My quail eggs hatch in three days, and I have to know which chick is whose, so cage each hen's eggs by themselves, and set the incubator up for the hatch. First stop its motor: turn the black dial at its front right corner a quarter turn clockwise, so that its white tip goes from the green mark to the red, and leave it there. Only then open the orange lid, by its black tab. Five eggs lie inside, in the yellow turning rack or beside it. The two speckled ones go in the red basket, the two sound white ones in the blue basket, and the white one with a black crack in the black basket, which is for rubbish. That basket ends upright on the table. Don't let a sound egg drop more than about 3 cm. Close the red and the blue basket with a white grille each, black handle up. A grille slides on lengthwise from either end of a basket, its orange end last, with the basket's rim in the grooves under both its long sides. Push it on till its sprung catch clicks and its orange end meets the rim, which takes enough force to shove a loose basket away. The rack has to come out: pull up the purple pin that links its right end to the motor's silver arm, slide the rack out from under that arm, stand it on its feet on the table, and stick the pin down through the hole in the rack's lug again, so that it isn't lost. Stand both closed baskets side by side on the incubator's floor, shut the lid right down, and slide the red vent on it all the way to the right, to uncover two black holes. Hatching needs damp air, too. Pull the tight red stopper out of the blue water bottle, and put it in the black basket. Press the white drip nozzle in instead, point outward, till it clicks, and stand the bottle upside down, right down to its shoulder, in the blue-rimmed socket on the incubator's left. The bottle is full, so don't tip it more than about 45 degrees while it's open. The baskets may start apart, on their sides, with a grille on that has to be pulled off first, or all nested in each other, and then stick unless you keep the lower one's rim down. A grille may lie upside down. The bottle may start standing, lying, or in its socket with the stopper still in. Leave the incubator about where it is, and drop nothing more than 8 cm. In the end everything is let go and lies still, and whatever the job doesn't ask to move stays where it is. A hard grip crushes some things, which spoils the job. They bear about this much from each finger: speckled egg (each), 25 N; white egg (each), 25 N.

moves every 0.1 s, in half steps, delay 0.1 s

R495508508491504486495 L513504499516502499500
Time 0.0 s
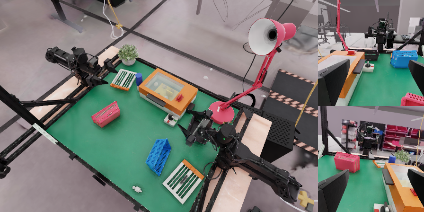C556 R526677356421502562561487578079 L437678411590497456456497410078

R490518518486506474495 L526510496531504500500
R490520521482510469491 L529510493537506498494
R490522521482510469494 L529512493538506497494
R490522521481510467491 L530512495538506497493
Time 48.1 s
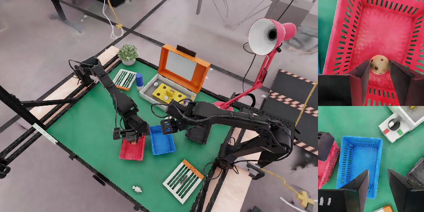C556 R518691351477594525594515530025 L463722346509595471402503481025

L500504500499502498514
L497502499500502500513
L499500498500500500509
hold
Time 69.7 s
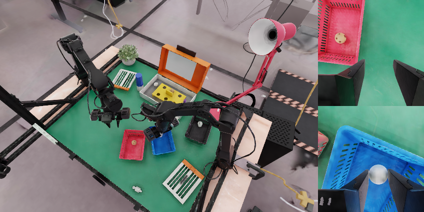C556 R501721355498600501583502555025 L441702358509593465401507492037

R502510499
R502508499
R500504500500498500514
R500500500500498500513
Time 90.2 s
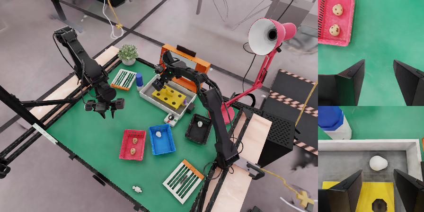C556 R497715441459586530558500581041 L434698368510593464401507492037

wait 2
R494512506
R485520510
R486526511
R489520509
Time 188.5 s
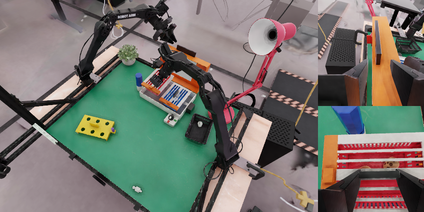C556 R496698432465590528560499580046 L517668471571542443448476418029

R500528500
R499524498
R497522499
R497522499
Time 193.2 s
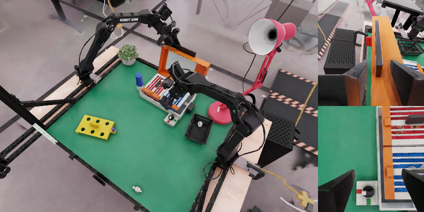C556 R509690391464589528560499580063 L523672465571542443449476418029

R510486453 L509504492
R512486452 L503500498500500500482
R516480443 L502502499500500500482
R512482445 L502500499500500500488
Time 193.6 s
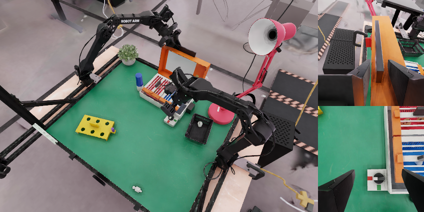C556 R511686380465589528560498580063 L525673464571542443448476418018

R506492475 L492498488507500496500
R501500494 L483490477514500491500
L473486461524500485500
L467482448529500479500
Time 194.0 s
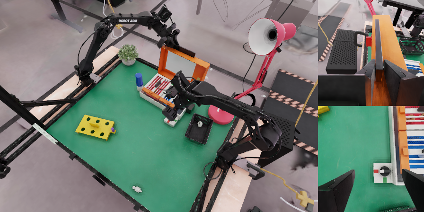C556 R512684375465589528560498580063 L522672461573543447448483416011

L461486442533500477500
L460490440533500477500
L459496439533500477500
L460500440533500477500
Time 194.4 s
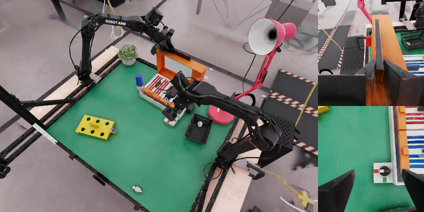C556 R513684375465589528560498580063 L515669450580542456448511416011

L460506440533500477500
L460510440533500477500
L459516443533498477500
L459520443534500479500
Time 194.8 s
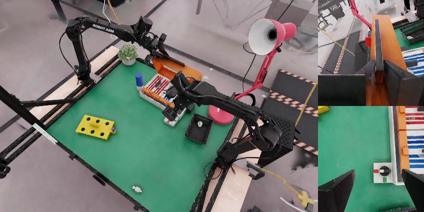C556 R513684375465589528560498580063 L507670439586537465451538422011

L459524443534500479500
L461528446533500477500
L464534447533498477500
L465538449533498477500
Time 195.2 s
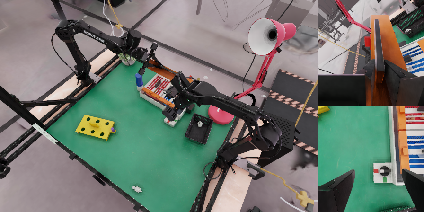C556 R513684375465589528560498580063 L501675429590532471457560432011

L466544453533502481500
L467546455534506486500
L479528471521504492500
L481534474524506497500
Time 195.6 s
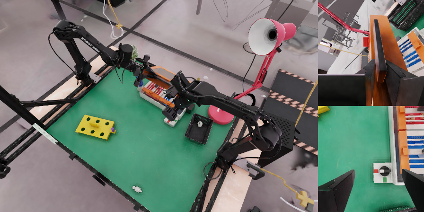C556 R513684375465589528560498580063 L494683419594525476466580451011

L479544466529510498500
L483536473523508499500
L483542477524506501506
L481550474531506500506
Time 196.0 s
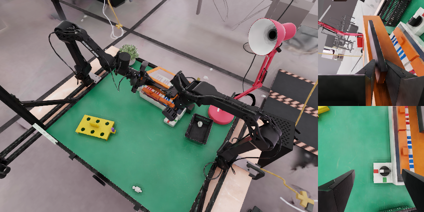C556 R513684375465589528560498580063 L490690415593528475464587467012

L483544477524504501500
L489540483522502500500
L491540486522502500500
L489542486523504499500
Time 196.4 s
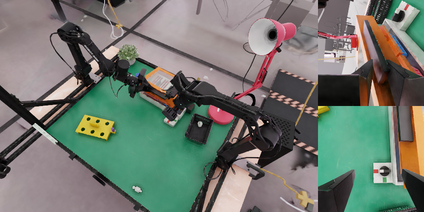C556 R513684375465589528560498580063 L488697411592533477463591481016

L493522493514502500500
L497518495512500500500
L497522495512500500500
L496524493512500500500
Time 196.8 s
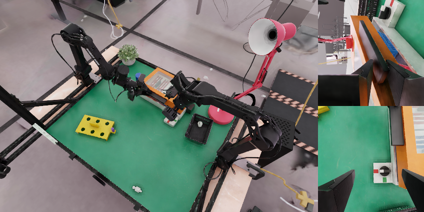C556 R513684375465589528560498580063 L486704410591536480463593495017

L498512497507500500500
L498510497506500501505
L499510498507500500505
L498510497
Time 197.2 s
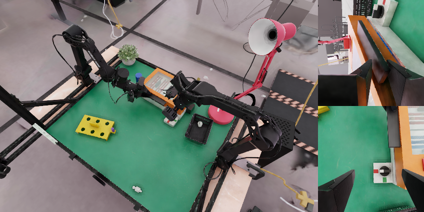C556 R513684375465589528560498580063 L485707409591537482462593499018

L498510497504500500500
L499510498504500500500
L499508498504500500500
L499508498506500498500
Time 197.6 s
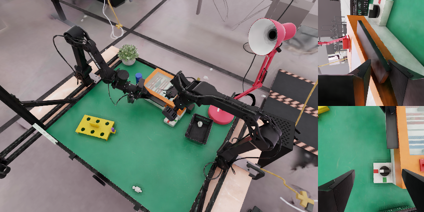C556 R513684375465589528560498580063 L485708409591537483463593503022

L499508498
hold
hold
hold
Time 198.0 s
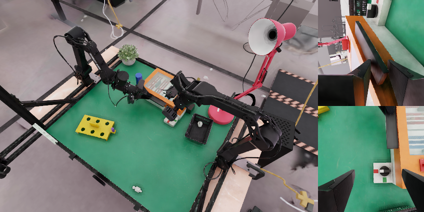C556 R513684375465589528560498580063 L485709408592537484464593506022

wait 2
L474490504499502503505
L448480512499500503505
L445464514495500492507
L456450513490500480500
R505502511497516502500 L477442512485500472500
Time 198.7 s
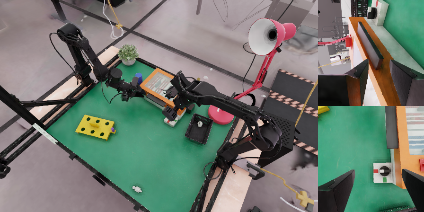C556 R513684375465589528560498580063 L477704410592534483466594504029

R509506518494532502500 L490440511480500468500
R513510525493542500494 L492448524472502482500
R512510523496542500494 L488456536467506497500
R512512523496540500492 L485478540468506513507
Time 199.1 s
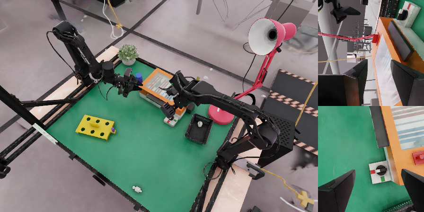C556 R515685378471590533576501565060 L475693414597515479482598488030

R511510524496540500495 L484494541472506523507
R511510524496540500494 L484494538471508525508
R513510525494542499500 L485496540469508527500
R513508525494540499494 L486494537470506524505
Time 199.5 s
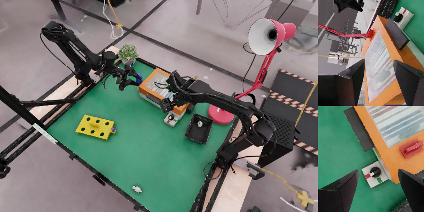C556 R517687382481591537591501542053 L471692421592525471466589470039

R512510523494540502495 L488494536469504522500
R512512523496540500494 L485496533468504520505
R511510521496540500500 L486494535466504521500
R514510522496542500494 L486494535465504520505
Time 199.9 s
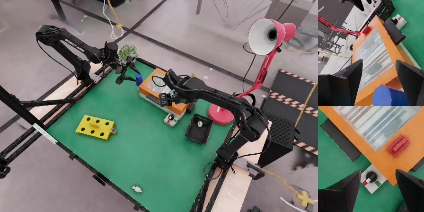C556 R519689387493592538599502515046 L468692428587532462452574452044

R514510522496542500495 L487494532466504517500
R512510523494540499494 L487494532465502515500
R512510523496540500500 L488494534465502515500
R512510523496540500494 L489496531464502518506
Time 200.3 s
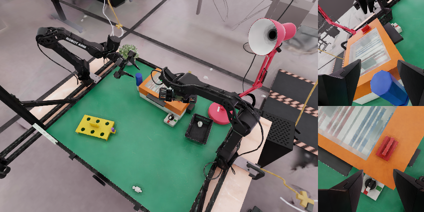C556 R522691391504593536599501486039 L465691434582531453444553437048

R512510523496540500495 L490500530464500518506
R512508523496540500493 L490510525470498524505
R511510521496540500495 L491520523475498528500
R510508520496538500494 L496528517483500530500
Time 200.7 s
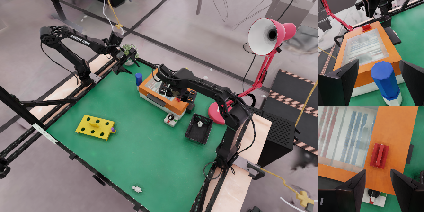C556 R524692395513594531591500459032 L462692439578532446438528427054

R511508517496534500500 L496530509488500526500
R509508514496526500500 L499524506492500521500
R505504508497514499500 L499520506495498518500
L500518504498498515500
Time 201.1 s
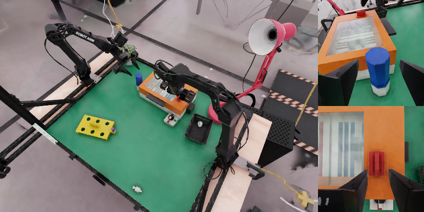C556 R525694398520595525581499441027 L461697440572540443435511425055

L499514503499498513500
L499512503496500509500
L499510503498500508500
L499508503498500508500
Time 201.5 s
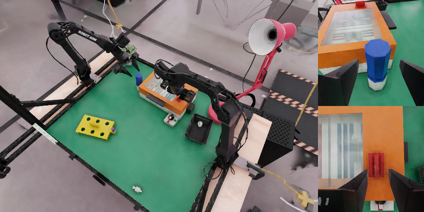C556 R526694398520595525580499440027 L461700441569545443435504424055

L500508500498500508500
L501508502499500506500
hold
hold
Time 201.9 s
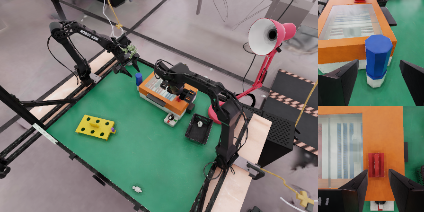C556 R526694398520595525580499440027 L460702441566548443435500424055

hold
hold
R502518506
R505532511
R508542512
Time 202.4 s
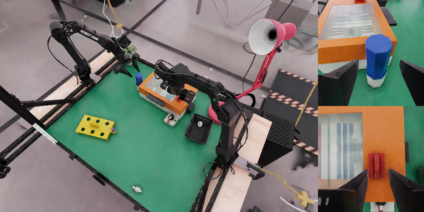C556 R526694398520595525580499440027 L460702441566548442434500424055

R508542512
R504526507
R502508503500500500480
R498500501500500500480
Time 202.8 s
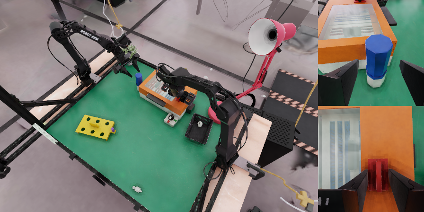C556 R527702401520595525580499440023 L460702441566548442434500424055

R500500500500500500489
hold
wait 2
R509502492
R516502485
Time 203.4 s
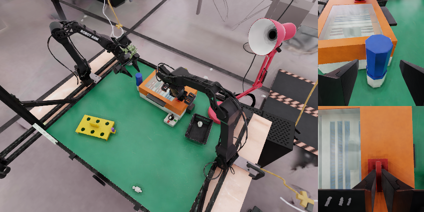C556 R527702400520595525580499440006 L460702441566548442434500424055

R519502485
R516502488
R512502490
R511500491
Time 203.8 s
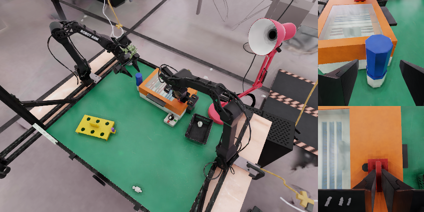C556 R531702398520595525580499440006 L460702441566548442434500424055

R510502494
R507502496
R504500495
R506500494
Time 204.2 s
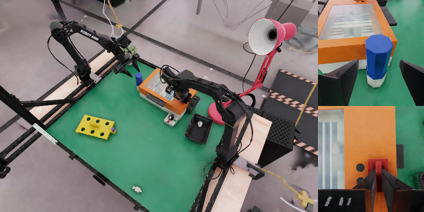C556 R532702397520595525580499440006 L460702441566548443434500424055

R509502492
R506502494
hold
R502502499497500499516
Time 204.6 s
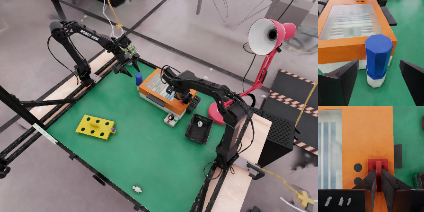C556 R533702397520595526580500440006 L460702441566548443434500424055

R502502499497500499516
R500500500500500500511
hold
hold
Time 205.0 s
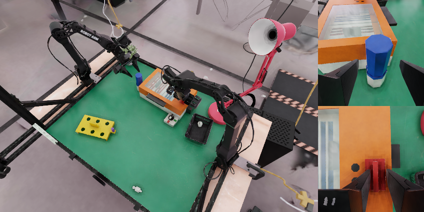C556 R534702396520595525580499440021 L460702441566548443434500424055

hold
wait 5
L506504491500486500500
L512510485498472501500
L519514481498472501500
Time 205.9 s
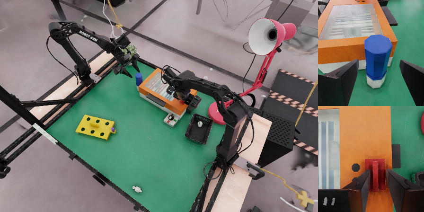C556 R533702396520595525580499440022 L461702440569548446439500421055

L518514484500478500500
L516512485502486499500
L511506491500492500500
L508504495
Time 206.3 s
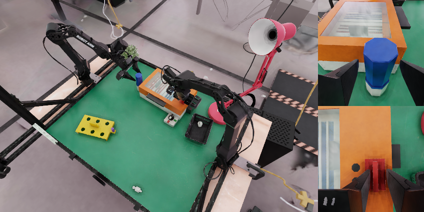C556 R533702396520595525580499440022 L464705437576548456450500413055

L508506495
L508506495
L508506495
L508504495
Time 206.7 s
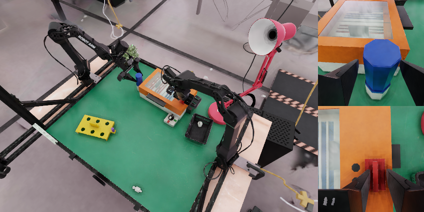C556 R533702396520595525580499440022 L466706436576549457451500413055

L508504495
L507504496
L505504497
L502502499499500498460
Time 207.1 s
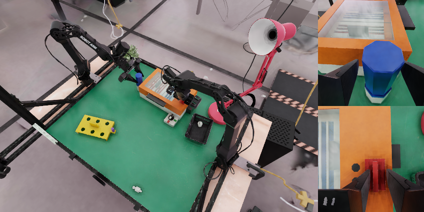C556 R533702396520595525580499440022 L468707435576549457451500413055

L500500500499500498460
L498500501500498500460
L497502499499500503463
L499500498500500500463
